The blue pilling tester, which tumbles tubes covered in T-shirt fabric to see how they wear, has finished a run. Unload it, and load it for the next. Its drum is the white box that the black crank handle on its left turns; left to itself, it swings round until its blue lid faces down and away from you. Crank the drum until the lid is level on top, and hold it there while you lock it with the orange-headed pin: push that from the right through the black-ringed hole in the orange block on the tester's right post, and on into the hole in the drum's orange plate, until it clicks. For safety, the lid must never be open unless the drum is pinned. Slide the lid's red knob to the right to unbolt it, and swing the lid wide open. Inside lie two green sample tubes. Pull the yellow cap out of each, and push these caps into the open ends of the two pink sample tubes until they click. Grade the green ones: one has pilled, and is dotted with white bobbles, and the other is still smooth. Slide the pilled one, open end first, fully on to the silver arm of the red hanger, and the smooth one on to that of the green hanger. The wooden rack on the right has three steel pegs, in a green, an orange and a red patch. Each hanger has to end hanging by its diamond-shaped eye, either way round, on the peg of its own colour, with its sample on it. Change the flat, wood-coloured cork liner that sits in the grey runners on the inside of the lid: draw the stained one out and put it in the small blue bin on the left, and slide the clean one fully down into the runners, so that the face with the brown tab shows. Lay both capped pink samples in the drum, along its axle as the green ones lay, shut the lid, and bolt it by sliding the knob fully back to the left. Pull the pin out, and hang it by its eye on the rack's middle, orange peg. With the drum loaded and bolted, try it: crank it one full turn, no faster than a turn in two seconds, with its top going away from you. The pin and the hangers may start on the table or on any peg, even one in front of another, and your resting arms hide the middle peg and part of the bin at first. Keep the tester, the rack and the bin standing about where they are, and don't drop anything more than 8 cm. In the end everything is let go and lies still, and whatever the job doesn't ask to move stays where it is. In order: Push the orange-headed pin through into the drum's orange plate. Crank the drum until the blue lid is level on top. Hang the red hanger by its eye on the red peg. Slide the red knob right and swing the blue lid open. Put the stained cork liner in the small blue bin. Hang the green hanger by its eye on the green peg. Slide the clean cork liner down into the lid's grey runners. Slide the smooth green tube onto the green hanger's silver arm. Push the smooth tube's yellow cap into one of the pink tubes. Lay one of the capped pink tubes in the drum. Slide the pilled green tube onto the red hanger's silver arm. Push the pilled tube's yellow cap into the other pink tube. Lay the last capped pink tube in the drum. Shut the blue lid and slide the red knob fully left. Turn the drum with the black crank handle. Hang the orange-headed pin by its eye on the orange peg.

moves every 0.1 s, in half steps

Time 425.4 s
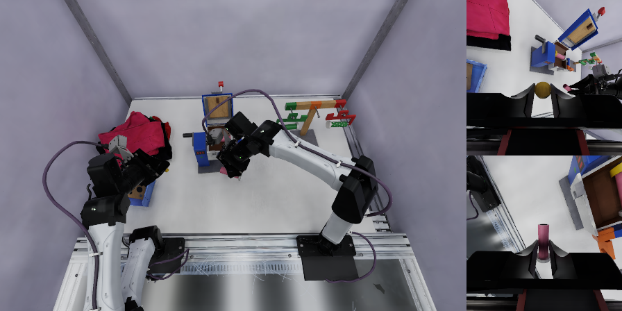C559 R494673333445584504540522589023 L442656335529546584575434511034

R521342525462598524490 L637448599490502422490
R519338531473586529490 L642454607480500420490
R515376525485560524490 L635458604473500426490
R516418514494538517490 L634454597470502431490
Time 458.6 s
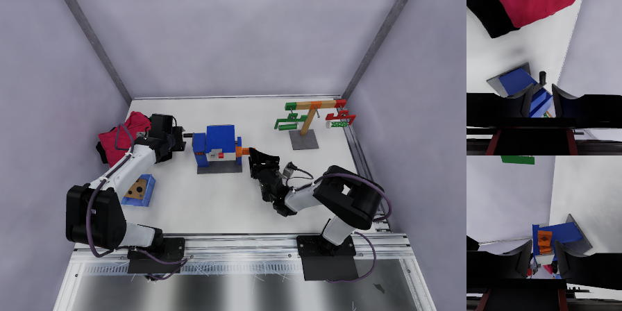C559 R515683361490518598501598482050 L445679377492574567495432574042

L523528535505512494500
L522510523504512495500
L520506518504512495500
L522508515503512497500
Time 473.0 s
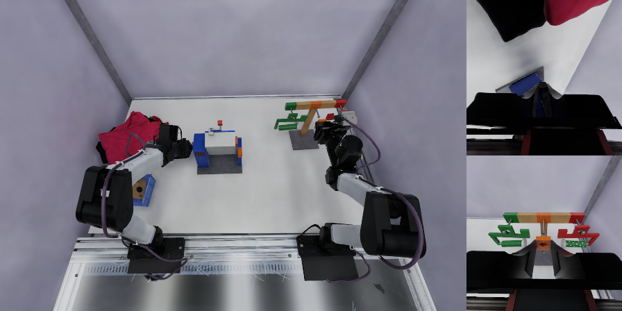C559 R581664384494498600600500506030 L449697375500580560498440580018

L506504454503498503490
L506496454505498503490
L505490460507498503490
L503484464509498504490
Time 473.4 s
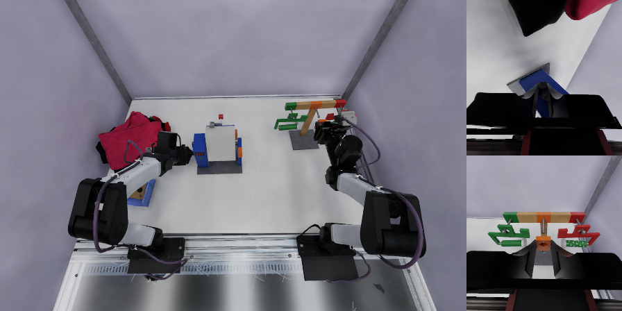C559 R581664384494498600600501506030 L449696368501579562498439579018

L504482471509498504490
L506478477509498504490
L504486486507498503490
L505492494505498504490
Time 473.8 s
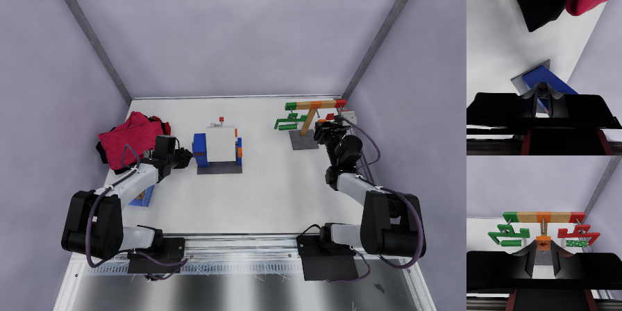C559 R581664384494498600600501506030 L449694364501577564498436577018

L505496498505498504490
L504498500
L504498500
L504498500
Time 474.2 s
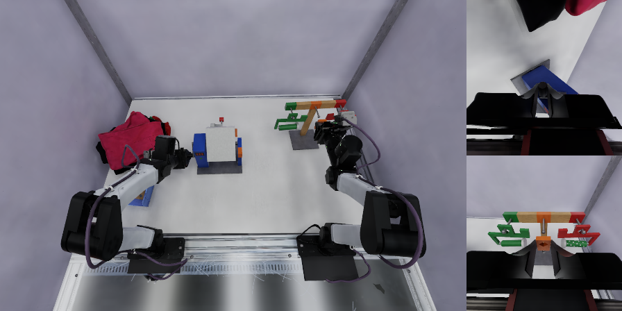C559 R581664384494498600600501506030 L449694364501577564498436577018

L504498500
hold
hold
hold
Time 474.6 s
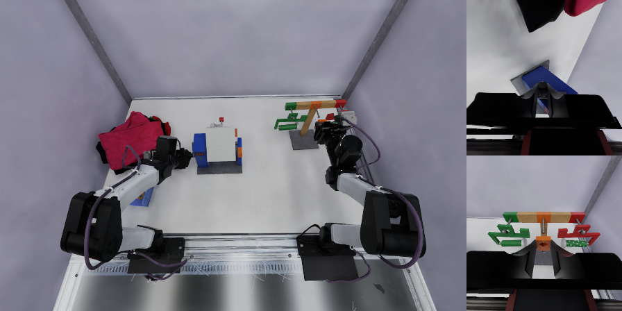C559 R581664384494498600600501506030 L449694364499576565498435576018

hold
hold
hold
R499500506 L502500501500500500523
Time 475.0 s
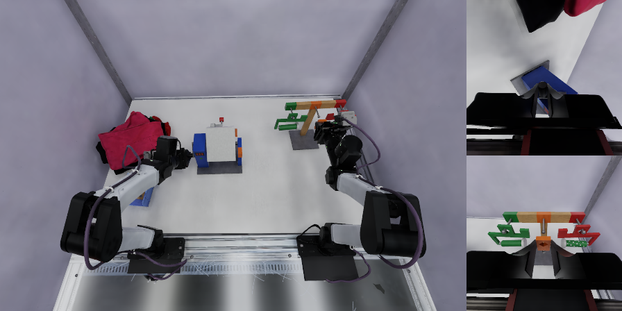C559 R581664384494498600600501506030 L449694364498576565498435576018

R499500511 L502498501500500500523
R499498517 L502498501500500500521
R497492521500500500490 L512500499498506495500
R497486521 L512490470492506494500
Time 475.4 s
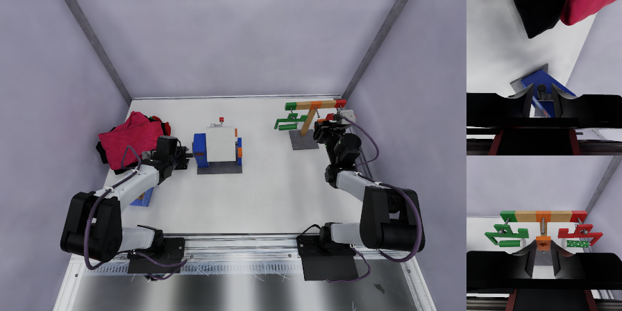C559 R581665386494500600600501506030 L447693364494575566497434575040

R496488518 L510484450486506496500
R495494515 L508478435484506497500
R495498511 L508490444483506499500
R497496507 L511494457486506498500
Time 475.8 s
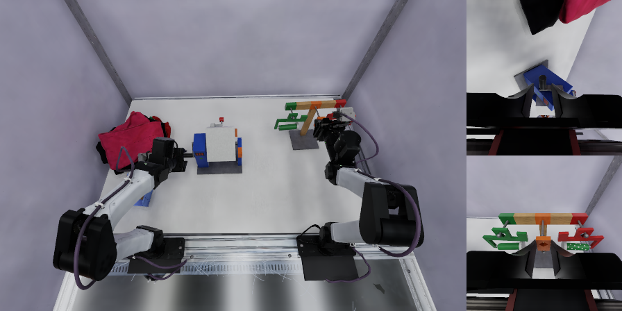C559 R581665388494500600600501506030 L447689359495576565497435576040

R497492503 L514492469488506497500
R497490503 L515482476495506497500
R497490503 L515472483497506497500
R497490503 L515472487500506496500
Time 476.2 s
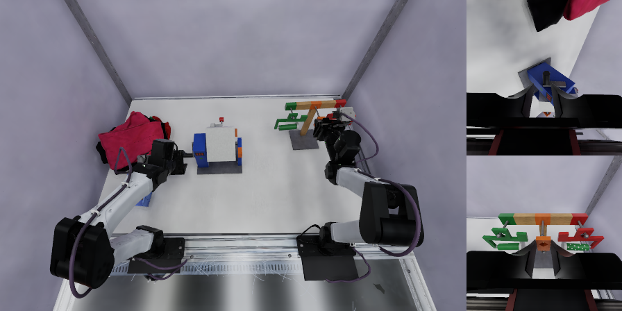C559 R581665388494500600600501506030 L447687356496576564497436576040

R497492503 L513474491
R496496500 L515476491499504497500
R496498500 L515474491499506497500
L514474493
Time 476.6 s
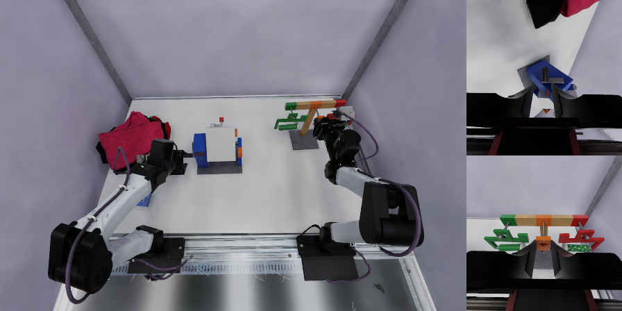C559 R580664388494499600600501506030 L448685355496576565497435576040

L511478496
L510484498
L510488498
L510492498
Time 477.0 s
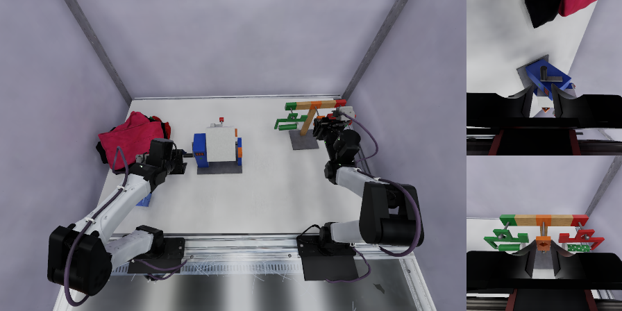C559 R580664388494499600600501506030 L448683355496576565497434575040

L510490498
L510490498
L510492498
L508498497
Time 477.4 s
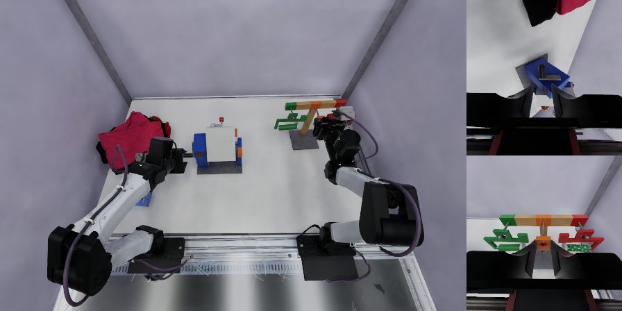C559 R580664388494499600600501506030 L448682355497575565497434575040

L506502496
L505502498
L504502500
hold
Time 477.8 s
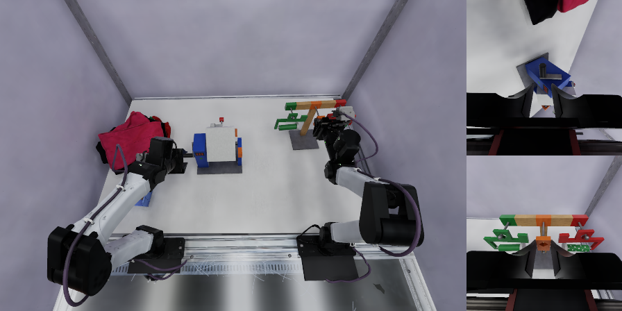C559 R580664388494499600600501506030 L449682354498576565498435576040

hold
hold
hold
hold
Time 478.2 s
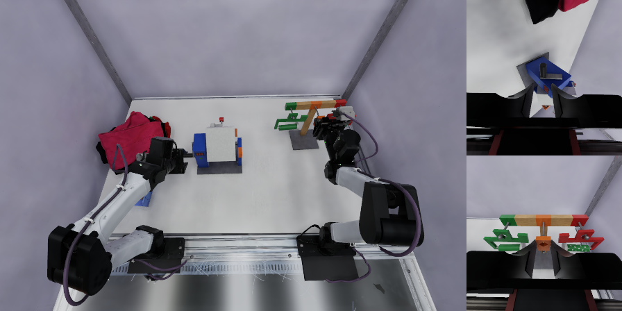C559 R580664388494499600600501506030 L449682354498577564498436576040

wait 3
R499498502
R499496506500498500490
R499496513
R498498514
R497506516
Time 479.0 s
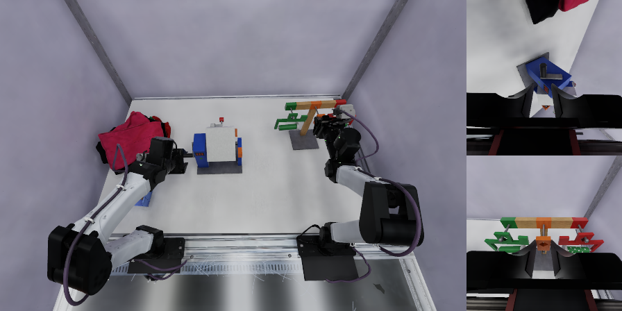C559 R580663390494499600600501506030 L449682354498577564498436577040

R497506521
R499504517
R499504511
R500504504
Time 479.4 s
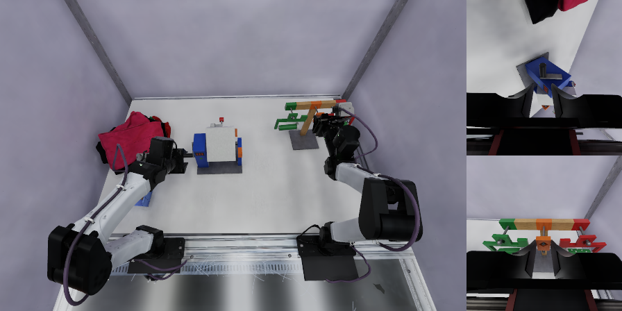C559 R580663391493499600600501507030 L449682354498576565498435576040

R500506504
R500504504
R500504504
hold
hold
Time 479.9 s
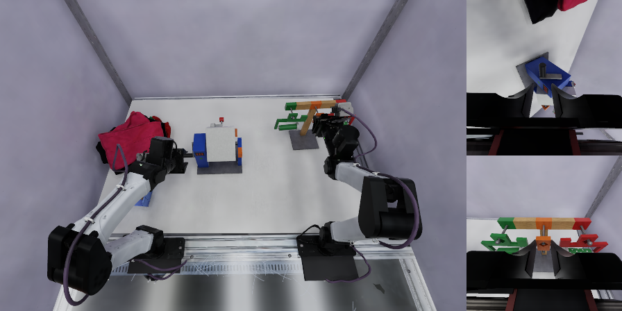C559 R580664392493500600600501507030 L449682355498576565498435576040

hold
hold
hold
hold
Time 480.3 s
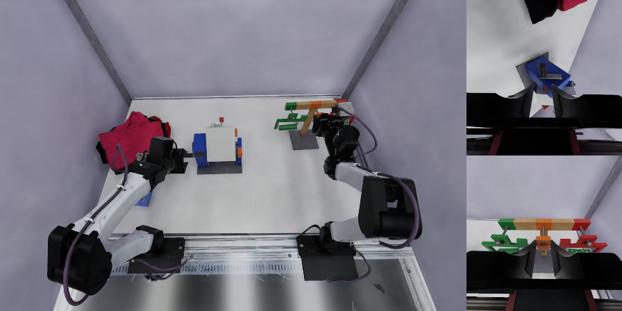C559 R580663392493499600600501507030 L449682355498576565498435576040

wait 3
R500504504
R499506511499498502490
R500508515
R499510517497498501490
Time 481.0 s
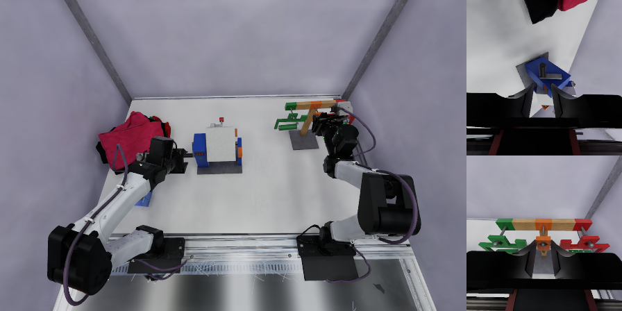C559 R580665394493500600600501507030 L449682355498576565498435576040

R498504510
R497500505
hold
hold
R498502499499500502514
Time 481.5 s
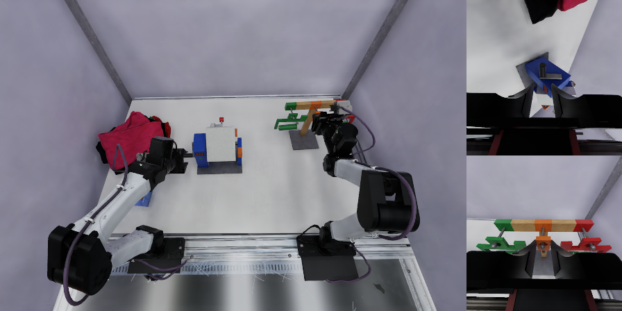C559 R580665395493500600600501507030 L449682355498576565498435576040

R498502499499500502513
R498502499499500502513
hold
hold
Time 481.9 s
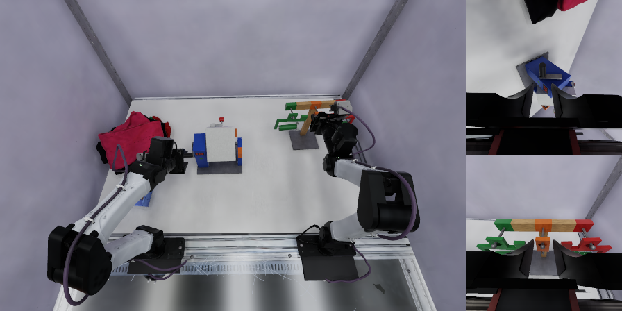C559 R580665395493500600600501507042 L449682355498576565498435576040

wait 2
R499504482
R500504467497498501500
R500506456
R500508456
R500512458
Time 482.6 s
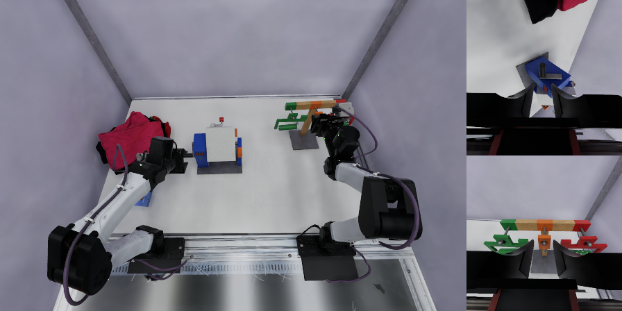C559 R579662391492498600600501508042 L449682355498576565498435576040

R502522463493500501500
R504526462491500500500
R506526463491500500500
R505524465493502501500
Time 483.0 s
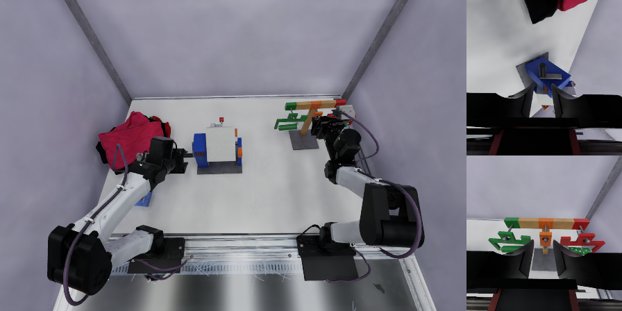C559 R579662388492497600600500508042 L449682355498576565498435576040

R508526464491502500500
R509528467491502500500
R510526474491502500500
R510528478491502500500
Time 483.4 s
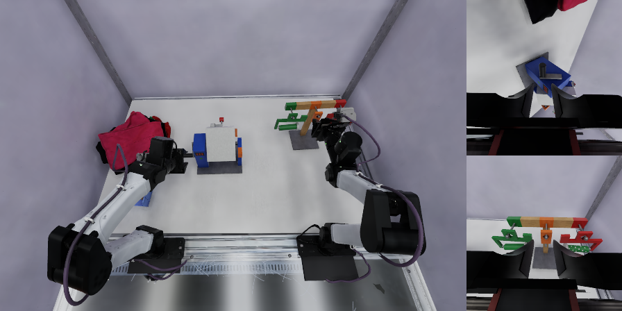C559 R579661386492496600600500508042 L449682355498576565498435576040

R510532483490502502500
R508532482490502502500
R508530482490502502500
R508530484491502500500
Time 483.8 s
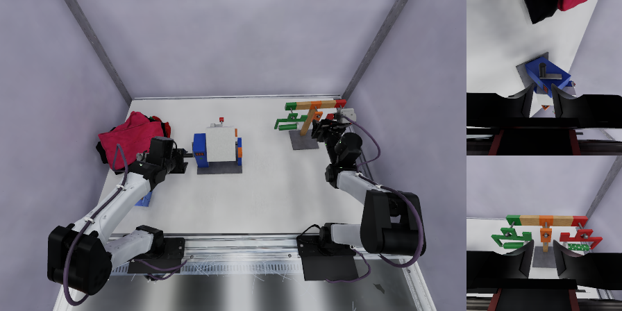C559 R579663385492498600600501508042 L449682355498576565498435576040

R509524486491502500500
R503514493
R502506496
hold
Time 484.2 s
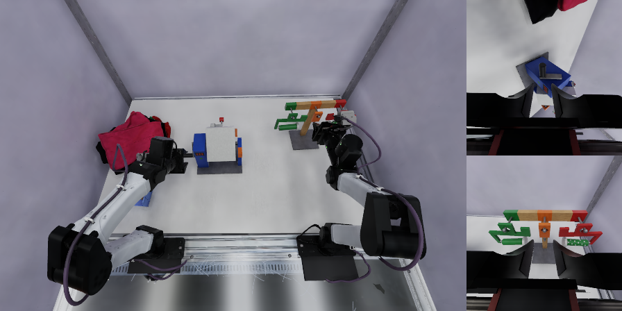C559 R580665384493501600600501507042 L449682355498576565498435576040

hold
hold
hold
hold
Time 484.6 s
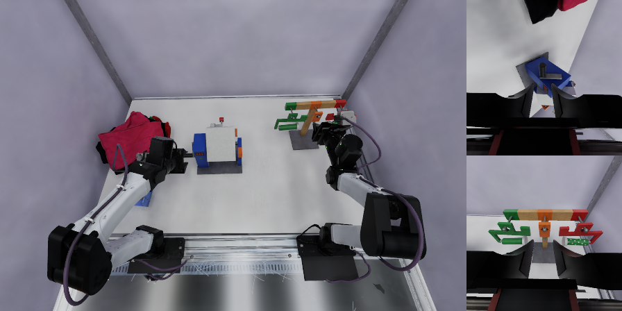C559 R580665383493501600600501507042 L449682355498576565498435576040

hold
hold
hold
hold
